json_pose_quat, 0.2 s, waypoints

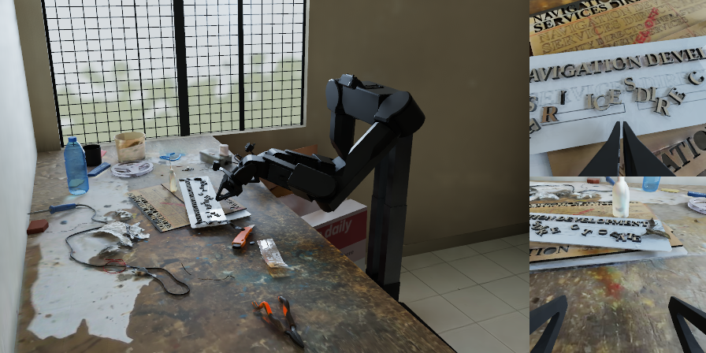R 441 -244 43, 93 -1 -37, -1 -100 1, 99. L 581 -42 47, 66 -21 -72, -27 -96 3, 3. Camera 1046 1679 777, -33 -88 -34, -94 35 0
{"right": {"position": [0.441, -0.244, 0.043], "rotation": [0.005, 0.829, 0.000, 0.560], "gripper": 0.099}, "left": {"position": [0.581, -0.042, 0.047], "rotation": [0.065, 0.921, -0.121, 0.366], "gripper": 0.003}}

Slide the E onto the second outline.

{"left": {"position": [0.581, -0.039, 0.047], "rotation": [0.063, 0.919, -0.122, 0.369]}}
